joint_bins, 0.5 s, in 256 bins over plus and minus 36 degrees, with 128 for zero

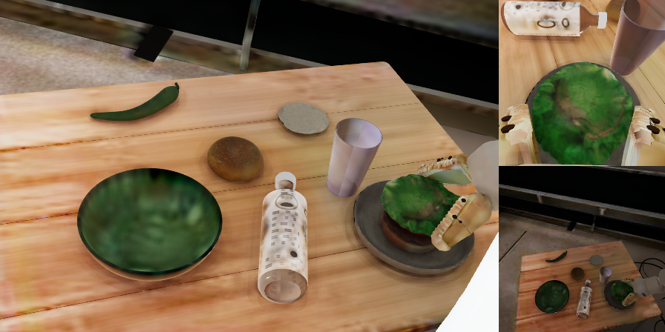R joints -51 69 62 69 -11 65 -84, 469 -255 55, 17 69 -71, 97 -23 0, 126. Camera -110 220 704, 71 -24 -67, -20 -97 13

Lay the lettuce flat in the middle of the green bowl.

128 128 128 128 128 128 128 182
